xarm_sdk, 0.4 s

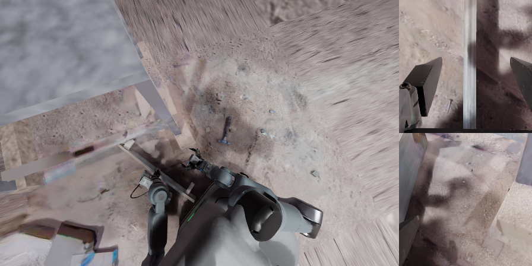R 305 -198 250, 82 14 -56, 15 -99 -2, 101. L 400 24 200, 50 5 -87, 10 -100 0, 61. Camera 181 -208 1170, 15 -17 -97, -77 -64 -1
right.set_servo_cartesian([305.3, -197.7, 250.2, -177.9, -56.0, 7.2])
right.set_gripper_position(850)
left.set_servo_cartesian([400.1, 23.6, 199.6, 179.7, -29.9, 5.8])
left.set_gripper_position(511)

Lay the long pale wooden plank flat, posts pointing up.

left.set_servo_cartesian([405.3, 26.6, 189.4, 180.0, -30.2, 5.4])
left.set_gripper_position(456)
